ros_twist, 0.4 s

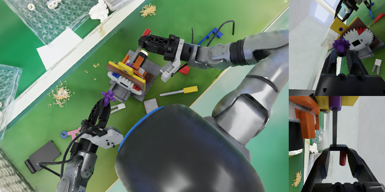R 280 -168 190, 86 51 -3, 1 3 100, 34. L 230 26 182, 47 -86 -18, -58 -16 -80, 18. Camera 91 14 765, 14 -13 -98, -69 -72 0

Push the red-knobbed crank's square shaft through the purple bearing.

right_twist: {linear: {x: -0.007, y: 0.025, z: 0.000}, angular: {x: 0.00, y: 0.00, z: 0.00}}
right_gripper: {position: 0.000}
left_twist: {linear: {x: 0.000, y: 0.000, z: 0.000}, angular: {x: 0.00, y: 0.00, z: 0.00}}
left_gripper: {position: 0.000}
